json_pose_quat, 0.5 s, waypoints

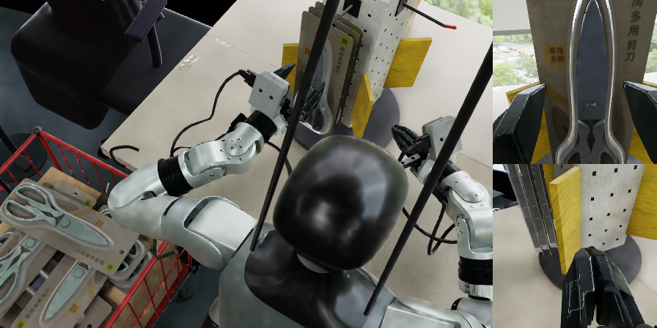R 336 -2 172, 52 84 -17, 85 -53 -2, 0. L 306 166 238, 98 -16 13, -16 -99 0, 58. Camera -213 -34 870, 44 27 -86, 52 -86 0
{"right": {"position": [0.336, -0.002, 0.172], "rotation": [0.320, -0.673, -0.366, -0.557], "gripper": 0.000}, "left": {"position": [0.306, 0.166, 0.238], "rotation": [0.060, 0.656, -0.056, 0.750], "gripper": 0.058}}

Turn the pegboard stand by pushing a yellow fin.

{"right": {"position": [0.366, 0.037, 0.169], "rotation": [0.324, -0.670, -0.374, -0.554]}, "left": {"position": [0.258, 0.230, 0.173], "rotation": [-0.028, 0.688, -0.205, 0.696], "gripper": 0.059}}
